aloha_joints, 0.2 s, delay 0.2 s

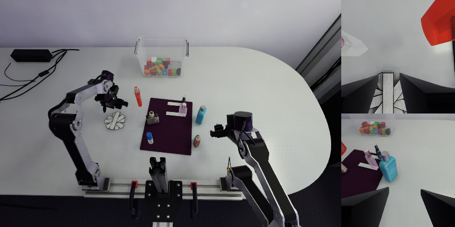R joints 9 36 28 -36 0 0, 225 -256 169, 70 11 -71, 16 -99 0, 50. L joints -3 112 72 -40 0 8, 386 265 56, 18 -2 -98, -21 -98 -2, 34. Camera -135 -35 884, 50 1 -86, 0 -100 -1
[-0.057, 1.948, 1.263, -0.699, 0.004, 0.142, 0.38, 0.157, 0.634, 0.487, -0.627, -0.004, -0.005, 0.56]

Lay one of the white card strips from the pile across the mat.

[-0.056, 1.952, 1.254, -0.691, 0.001, 0.138, 0.37, 0.157, 0.633, 0.487, -0.627, -0.004, -0.005, 0.57]
